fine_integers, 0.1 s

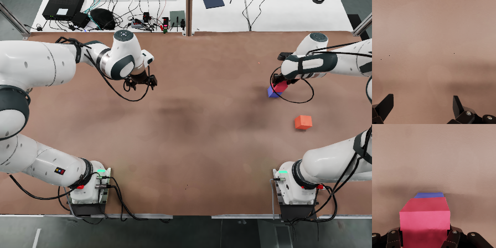R 492 -511 94, 0 0 -100, -3 -100 0, 57. L 422 252 165, -1 0 -100, 2 -100 0, 90. Camera -110 24 1019, 36 1 -93, 0 -100 0
49247,-51092,9376,31365,-477,-18,5680,42243,25250,16487,31380,256,-131,8980

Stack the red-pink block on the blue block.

48991,-51128,9614,31344,-498,-45,1717,42235,25238,16487,31383,269,-118,8980
